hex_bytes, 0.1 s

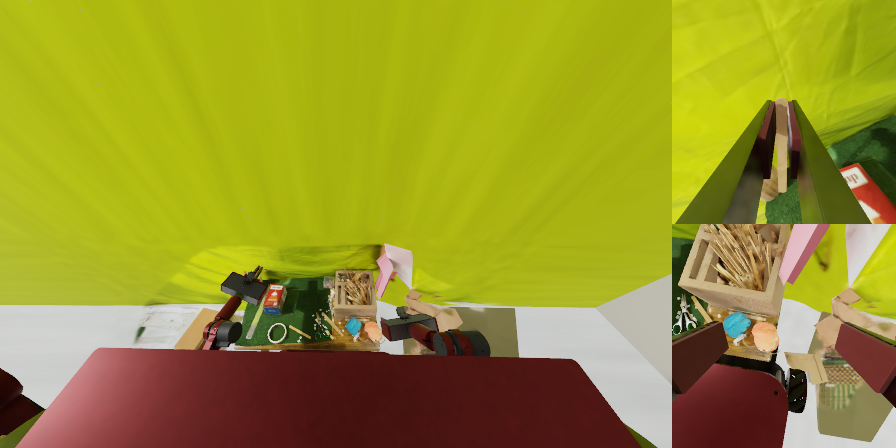R 232 751 274, -8 85 52, 99 0 16, 92. L -346 746 486, 19 21 96, 92 30 -25, 9. Base. Camera 965, 1 68 73, 100 -1 0

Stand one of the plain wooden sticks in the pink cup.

80080080080080080000D8007C080484F82B7ABF3B800800800
